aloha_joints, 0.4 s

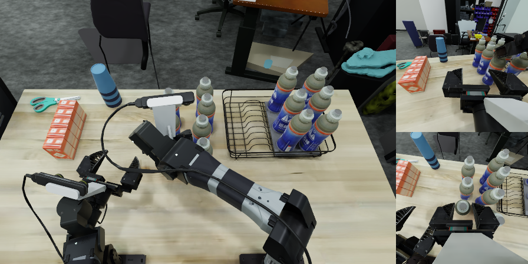R joints 54 103 94 -44 30 34, 355 80 211, 71 12 -69, 17 -99 0, 61. L joints 14 31 7 18 28 1, 294 225 192, 96 -26 -9, -25 -97 3, 93. Camera -2 -5 848, 50 -2 -86, -1 -100 1
[0.237, 0.543, 0.120, 0.321, 0.496, 0.020, 1.00, 0.941, 1.804, 1.634, -0.764, 0.531, 0.595, 0.66]

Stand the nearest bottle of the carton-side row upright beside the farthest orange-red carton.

[0.286, 0.879, 0.276, 0.470, 0.825, 0.096, 1.00, 0.940, 1.805, 1.630, -0.755, 0.521, 0.586, 0.00]
